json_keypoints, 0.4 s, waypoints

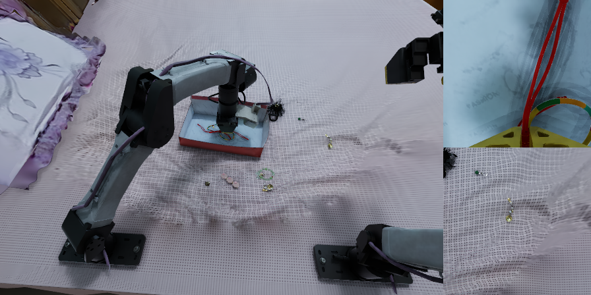R 275 -356 314, 50 -1 -86, 0 -100 1, 94. L 385 15 29, -1 2 -100, -100 2 1, 4. Camera -69 -5 548, 59 6 -81, 6 -100 -3
{"right": {"points": [215.0, -354.6, 417.4, 275.4, -298.7, 313.0, 275.4, -413.0, 314.4]}, "left": {"points": [386.8, 13.2, 148.9, 373.2, 15.6, 29.1, 397.0, 15.1, 28.8]}}

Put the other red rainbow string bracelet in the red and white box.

{"right": {"points": [214.9, -354.6, 417.4, 275.3, -298.6, 313.0, 275.3, -413.0, 314.4]}, "left": {"points": [388.2, 15.9, 154.3, 377.5, 17.2, 34.3, 397.5, 17.0, 34.2]}}
